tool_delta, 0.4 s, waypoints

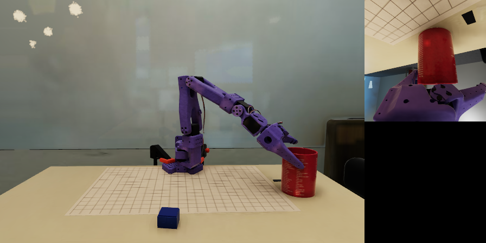R 234 143 502, 63 64 -43, 58 -2 82, 96. Camera 213, 0 12 99, 100 0 0

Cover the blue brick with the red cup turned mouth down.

R507494509501471501501
